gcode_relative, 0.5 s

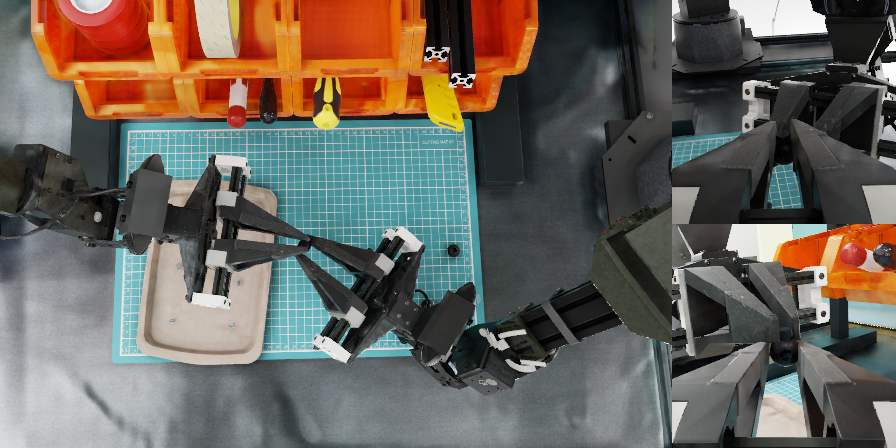R -79 -2 130, 58 76 29, 81 -58 -9, 14. L -72 12 147, -16 -99 2, -99 16 0, 5. Camera -176 -5 800, 18 -4 -98, -3 -100 3

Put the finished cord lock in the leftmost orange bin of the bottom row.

T1 G91 G1 X-0.7 Y1.3 Z0.0 A-0.1 B-0.2 C-12.8 S0.0
T2 G91 G1 X0.4 Y-0.1 Z-0.6 A0.0 B0.0 C0.0 S0.0
